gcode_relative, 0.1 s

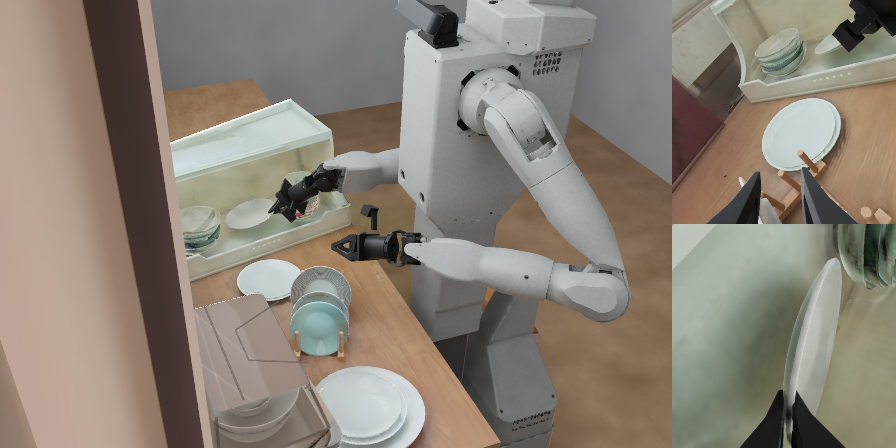R 435 -310 77, 68 -37 -64, 57 -28 77, 4. L 362 60 183, 64 -71 -28, -74 -48 -48, 26. Camera 887 1500 1299, -28 -78 -56, -94 34 0

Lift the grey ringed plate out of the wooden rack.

T1 G91 G1 X1.6 Y-1.6 Z-4.7 A0.4 B0.0 C-0.7 S0.0
T2 G91 G1 X-1.7 Y7.7 Z-2.0 A-0.2 B1.1 C3.1 S25.9
